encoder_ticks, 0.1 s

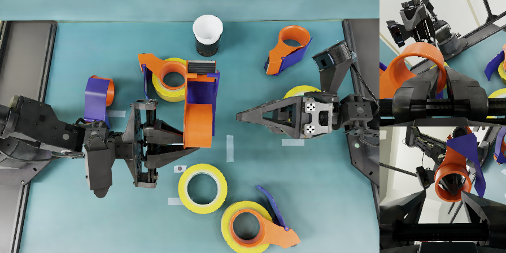R joints 0 -22 61 2 -40 70, -1 -84 268, 0 100 1, 33 1 -94, 54. L joints -9 -2 49 -9 -47 37, -38 12 228, -2 -100 -3, -85 3 -52, 6. Camera -135 -4 679, 28 4 -96, 1 -100 -4
2044,1803,2742,2066,1592,2841,54,1945,2028,2611,1943,1518,2475,6

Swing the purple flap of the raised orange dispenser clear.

2058,1845,2737,2092,1551,2828,55,1948,2028,2599,1940,1511,2483,0
